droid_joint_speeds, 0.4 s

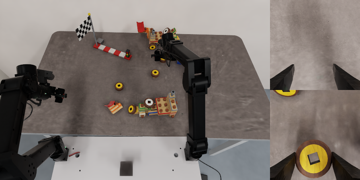R joints 10 133 108 -35 4 7, 565 -220 53, 49 2 -87, 3 -100 0, 52. L joints 13 59 55 -61 11 22, 231 322 173, 41 -9 -91, -20 -98 1, 56. Camera -142 -32 836, 52 -1 -86, 0 -100 1

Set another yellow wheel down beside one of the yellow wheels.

[0.00, 0.00, 0.00, 0.00, 0.00, 0.00, 0.88, 0.00, 0.00, 0.00, 0.00, 0.00, 0.00, 0.36]
